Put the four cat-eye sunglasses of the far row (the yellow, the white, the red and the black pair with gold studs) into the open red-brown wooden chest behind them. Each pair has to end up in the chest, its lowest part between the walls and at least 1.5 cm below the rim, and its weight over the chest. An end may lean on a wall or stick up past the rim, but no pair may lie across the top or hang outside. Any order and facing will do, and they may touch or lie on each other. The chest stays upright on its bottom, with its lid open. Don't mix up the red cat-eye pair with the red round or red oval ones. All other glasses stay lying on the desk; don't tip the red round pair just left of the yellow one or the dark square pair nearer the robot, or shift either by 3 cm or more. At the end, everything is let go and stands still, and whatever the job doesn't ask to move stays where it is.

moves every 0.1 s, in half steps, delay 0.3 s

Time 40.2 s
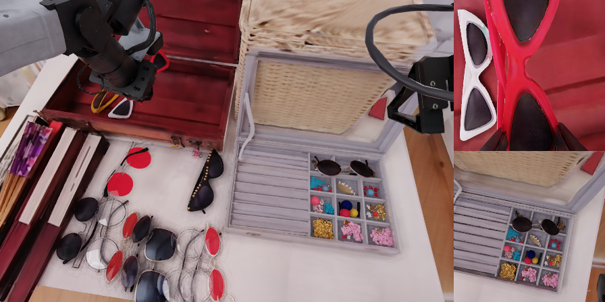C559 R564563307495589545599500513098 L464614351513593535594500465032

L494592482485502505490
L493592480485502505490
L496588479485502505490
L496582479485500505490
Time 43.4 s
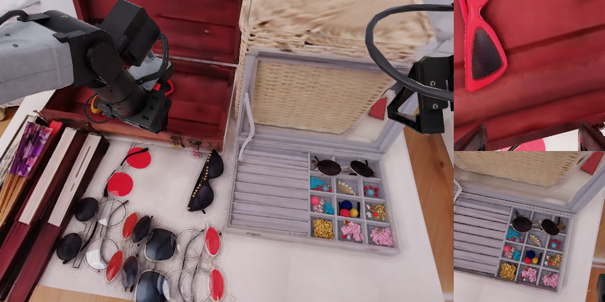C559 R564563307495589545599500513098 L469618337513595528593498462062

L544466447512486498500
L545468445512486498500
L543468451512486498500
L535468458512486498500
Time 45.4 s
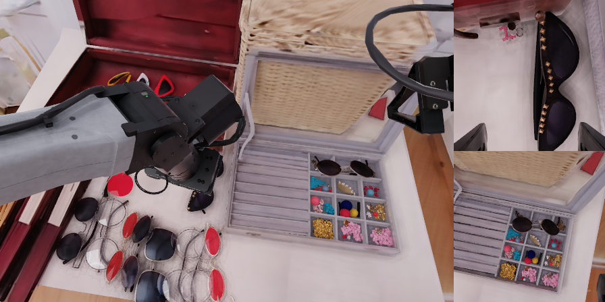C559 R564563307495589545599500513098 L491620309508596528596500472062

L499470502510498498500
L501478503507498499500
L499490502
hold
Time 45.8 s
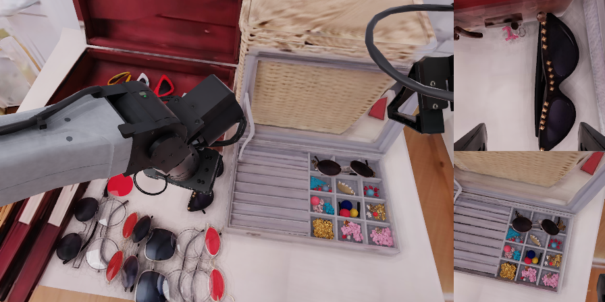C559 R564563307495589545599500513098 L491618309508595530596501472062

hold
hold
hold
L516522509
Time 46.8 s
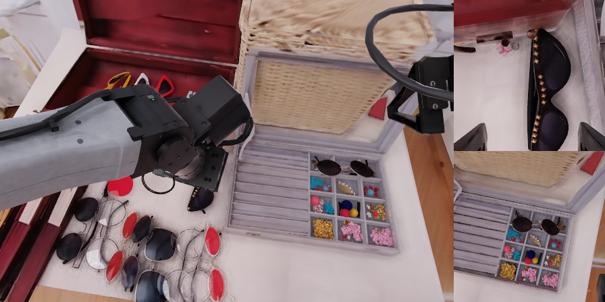C559 R564563307495589545599500513098 L494620311508594533596501473062

L513542510
L505548504
L500552500
L495556496494498504500
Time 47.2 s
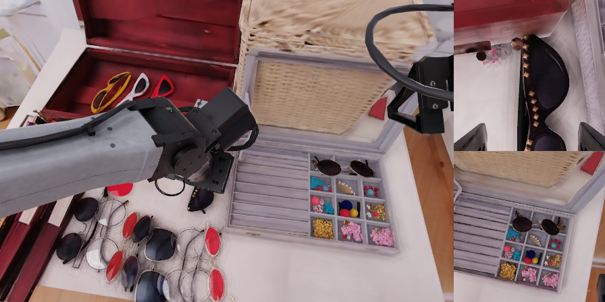C559 R564563307495589545599500513098 L497626313509594534596500473062

L492556492493498506500
L491558492492498508500
L492558494493500506500
L492554494495500507500
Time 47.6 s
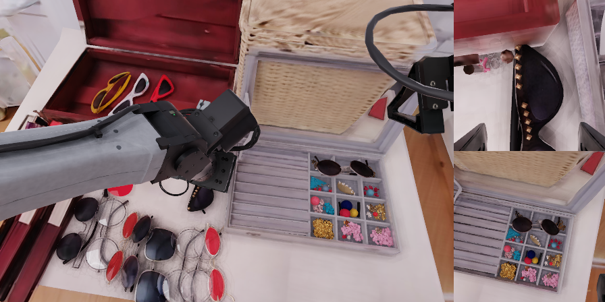C559 R564563307495589545599500513098 L498627314511593535596499473062

L491550492492500508500
L492544492492500508500
L492542492495500507500
L493540495495500507500
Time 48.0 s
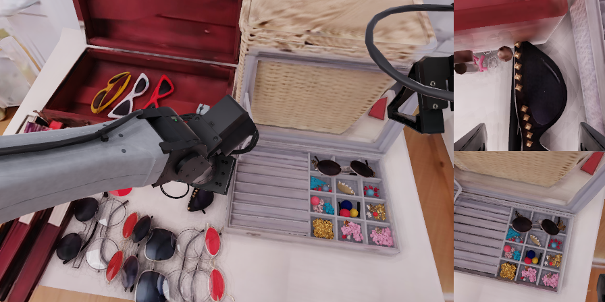C559 R564563307495589545599500513098 L498630314511593535597499474062

L492538494495500507500
L493534495495500507500
L495520496
L498508499
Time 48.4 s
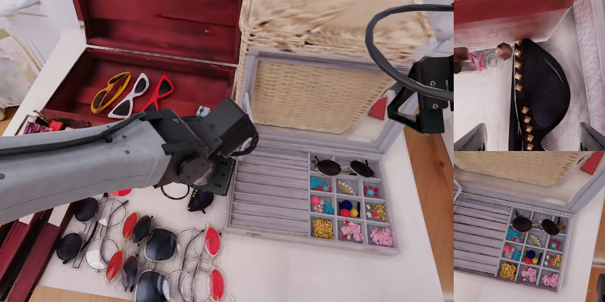C559 R564563307495589545599500513098 L498632314510593534597499474062

hold
hold
hold
L500500500500500500492
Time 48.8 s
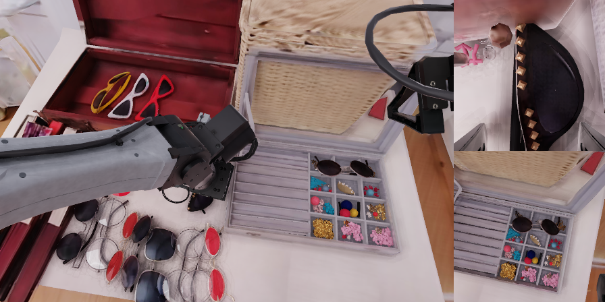C559 R564563307495589545599500513098 L497635313508594533597501474062

L500500500500500500492
L500500500500500500484
L500500500500500500484
L500500500500500500484
L500500500500500500484
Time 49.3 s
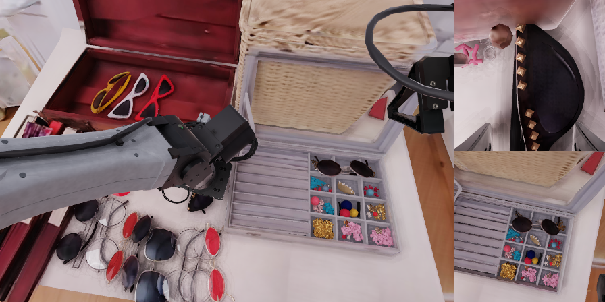C559 R564563307495589545599500513098 L497635314508594533597501474055

L500500500500500500484
L500500500500500500484
L500500500500500500486
L500500500500500500488
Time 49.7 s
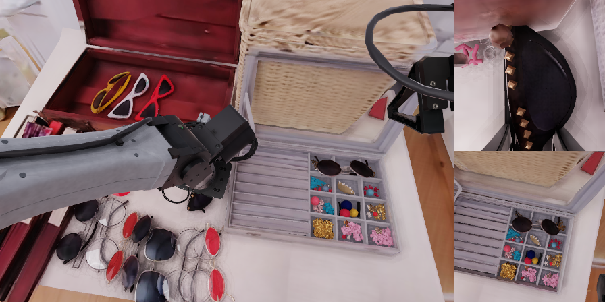C559 R564563307495589545599500513098 L497635314508594533597501474026

L500500500500500500489
L501500498500500500493
L501500498500500500493
L499488491500500500493
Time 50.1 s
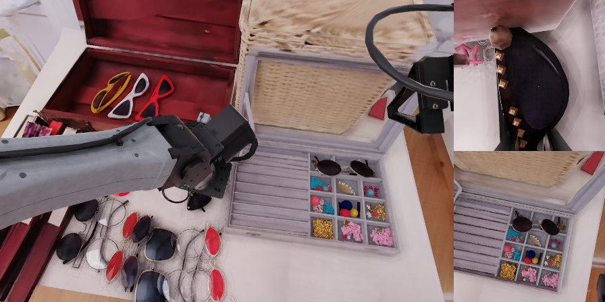C559 R564563307495589545599500513098 L497635314508594533597501474018

L498476484
L497448471
L496420459
L501374472502500494490
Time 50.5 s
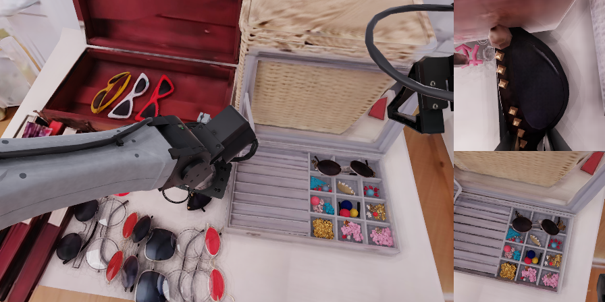C559 R564563307495589545599500513098 L497635314507594533597502474018

L509336495507500488490
L521356518511498483490
L527392522515498480490
L517434516511498485490
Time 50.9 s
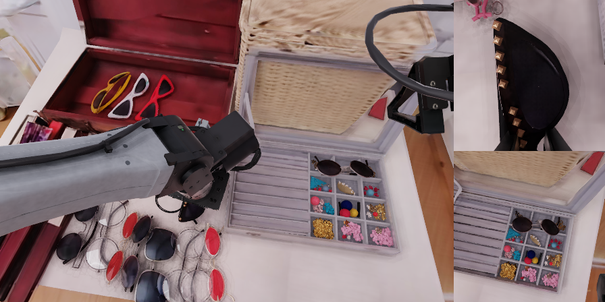C559 R564563307495589545599500513098 L494629306500596527596507473018

L509452510507498490490
L509452510507500490490
L509452510507500490490
L509456510507500490490
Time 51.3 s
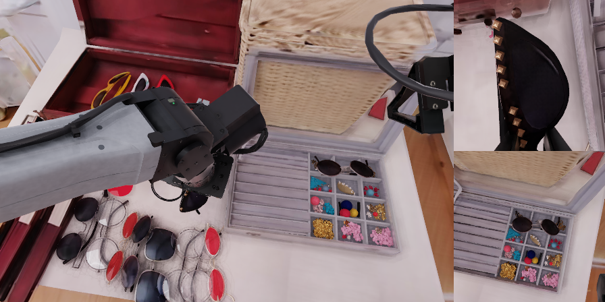C559 R564563307495589545599500513098 L496619307504595530596504473018

L508462508506500492490
L505478504
L502494501
L501504498
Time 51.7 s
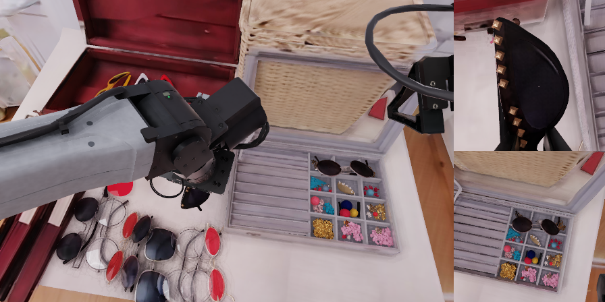C559 R564563307495589545599500513098 L496615308507595532596502473018

L501506498
L501504498
L500504500
L500504500
L501504498
L501504498
L500504500
L500504500
L492504525
L484502552503502499490
L477502575
L472510586504504502490
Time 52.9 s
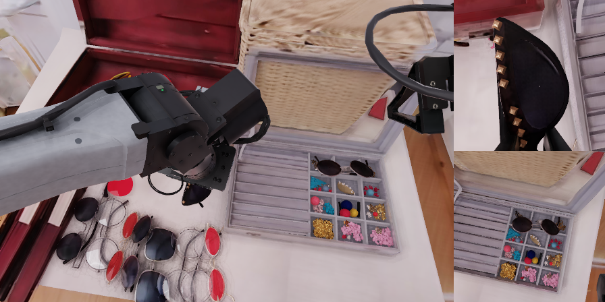C559 R564563307495589545599500513098 L497613308508594533596501473018

L477518584503506503490
L479524580503508503490
L481522581503508503490
L480520583501508503490
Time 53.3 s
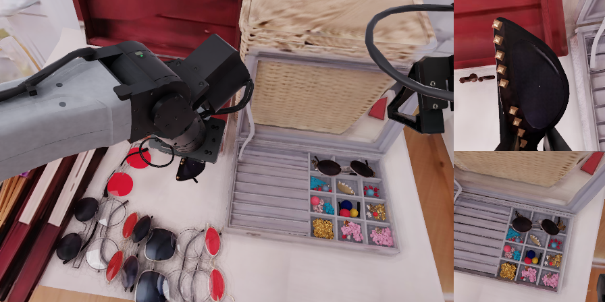C559 R564563307495589545599500513098 L493610319510593536597499476018

L479520585501508503490
L476522581501508503490
L475526579500508504490
L476526577500510504490
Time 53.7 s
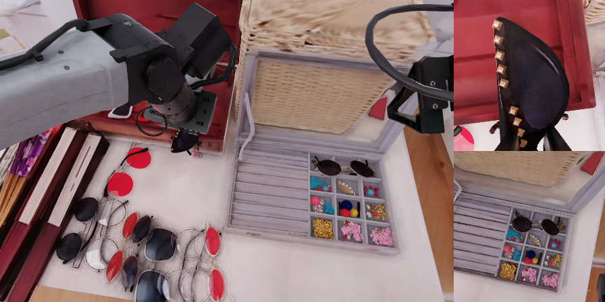C559 R564563307495589545599500513098 L490609333511591539597499475018

L476526577500510504490
L474528576499508502490
L478542573497508503490
L479558569494508504490
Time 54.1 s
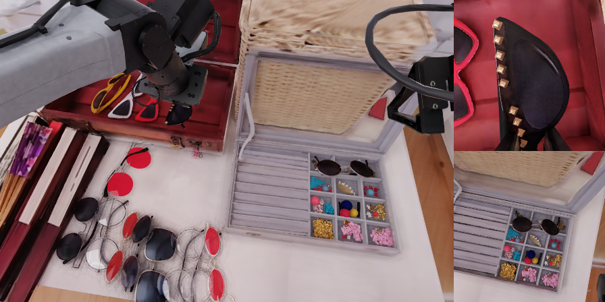C559 R564563307495589545599500513098 L486608345512590542597499475018

L486582548489508506490
L491594527484508506490
L495586511484506506490
L498574506487506505490
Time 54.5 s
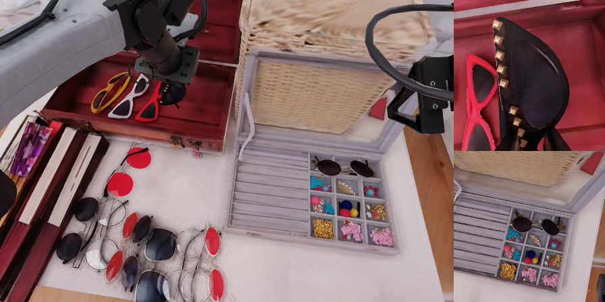C559 R564563307495589545599500513098 L482611359512589544596500473018

L498562504490504502490
L497558503490502502490
L495558502490502502490
L494558504490502502490
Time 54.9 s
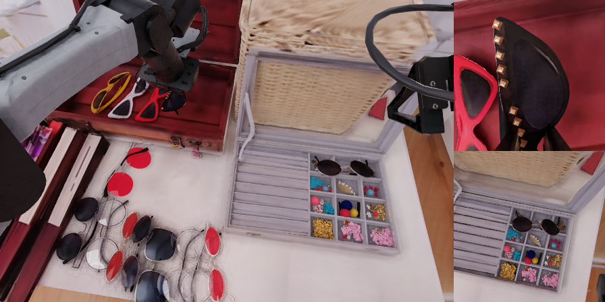C559 R564563307495589545599500513098 L482620361511592538596501472018

L495556502490502502490
L494548504492502503490
L495546502492502503490
L493548501495502502490
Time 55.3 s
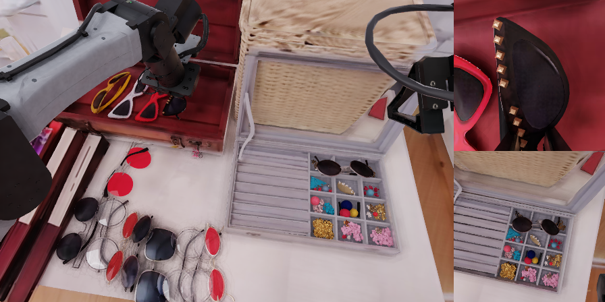C559 R564563307495589545599500513098 L482624361511593536596500471018

L494548499495502502490
L491548496492502503490
L489544491491502505490
L490540493492502503490
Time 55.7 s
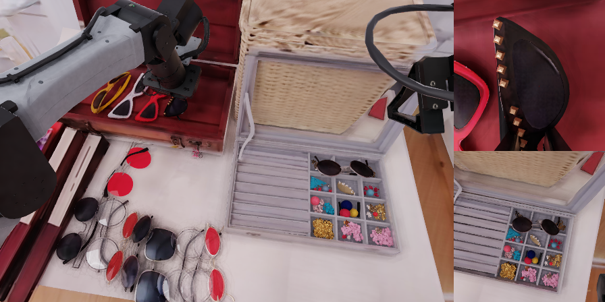C559 R564563307495589545599500513098 L482626362511593536596500471018

L490542493491502505490
L490540493491502505490
L490538493492502503490
L492534494492502503490
L495524496
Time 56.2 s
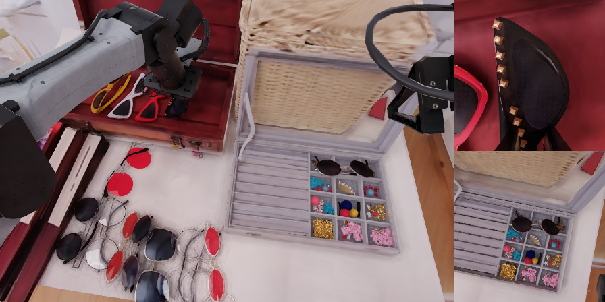C559 R564563307495589545599500513098 L482627362511593536596500471018

L501510498
hold
L502494501
L502494501
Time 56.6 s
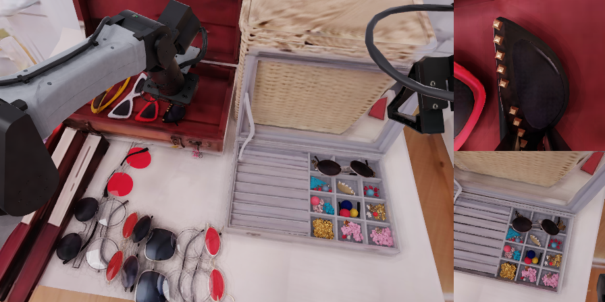C559 R564563307495589545599500513098 L481631362510594533596501470018

L502494501
L502494501
L502496501
L502494501
L502494501
L502494501
L502494501
L502492501503500499530
L503490499503500499530
L497460488503500499519
L493430475
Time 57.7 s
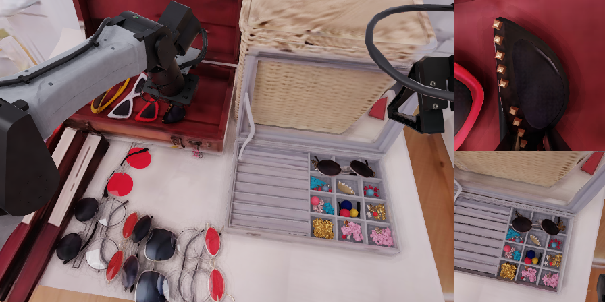C559 R564563307495589545599500513098 L481632361509594532595501470023

L490398467
L492366468510498496500
L493358471513498495500
L491368466510498496500
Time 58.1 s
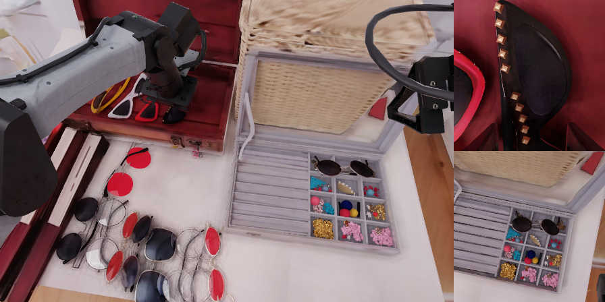C559 R564563307495589545599500513098 L479631359508595529595501470046

L494380463509498495500
L497382466510498496500
L502400479513498495500
L507418494516498494500
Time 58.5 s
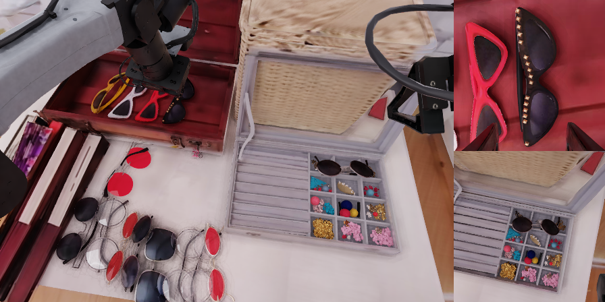C559 R564563307495589545599500513098 L477613354509595531595501470046

L504442500513496495500
L502454501510496496500
L500458500509496495500
L501458498508496497500
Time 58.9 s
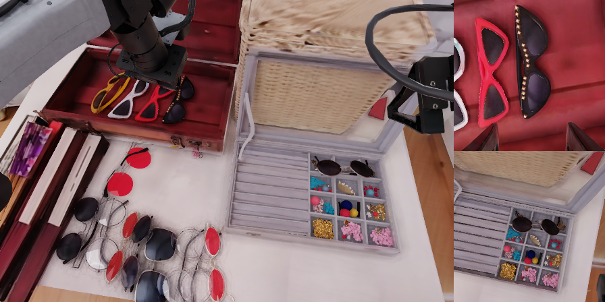C559 R564563307495589545599500513098 L477605351510594532595501469046

L501460498508496497500
L502466501508498497500
L499480502
L499496502
L498506504
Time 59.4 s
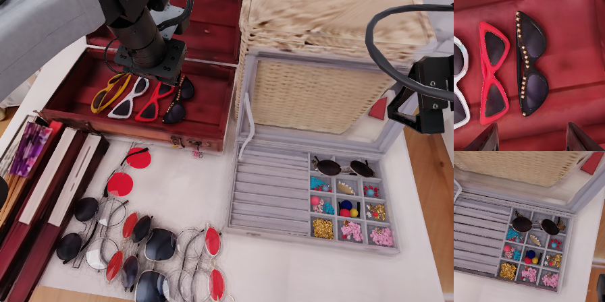C559 R564563307495589545599500513098 L477601350511593534595500470046

L499508502
L499506502
L499508502
L499508502
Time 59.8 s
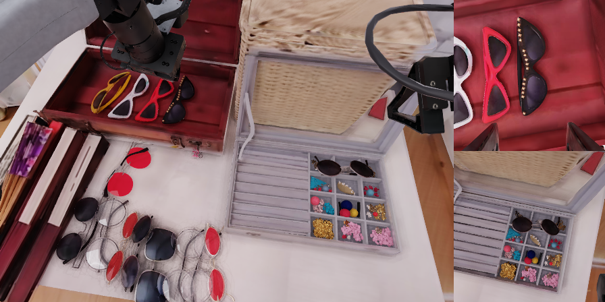C559 R564563307495589545599500513098 L477599350511593536596500470046

L500508500
L500508500
L498508499
L498508499
L498508499
L498508499
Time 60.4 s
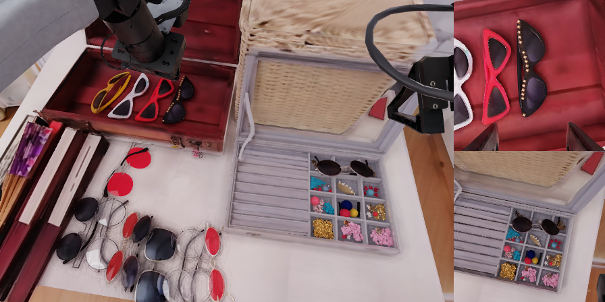C559 R564563307495589545599500513098 L477599351512592536596500470046

L498508499
L498508499
L499508497
L501508498
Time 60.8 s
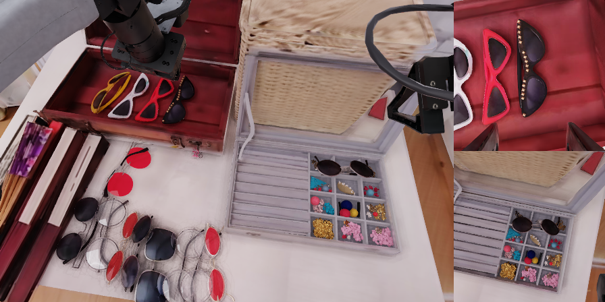C559 R564563307495589545599500513098 L477599351512592536596500470046

L501508498
L498506499
L498506499
L498506499
